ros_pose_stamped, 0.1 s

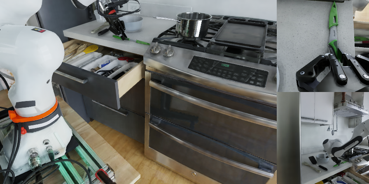R 581 289 16, 21 -53 -82, -93 -37 -1, 17. Camera -59 -518 363, 55 59 -59, 73 -68 -1
pose: {position: {x: 0.5807, y: 0.2888, z: 0.0161}, orientation: {x: 0.787, y: -0.538, z: 0.251, w: 0.168}}
gripper: {position: 0.0175}

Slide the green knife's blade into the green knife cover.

pose: {position: {x: 0.5852, y: 0.2681, z: 0.0172}, orientation: {x: 0.790, y: -0.539, z: 0.241, w: 0.164}}
gripper: {position: 0.0001}
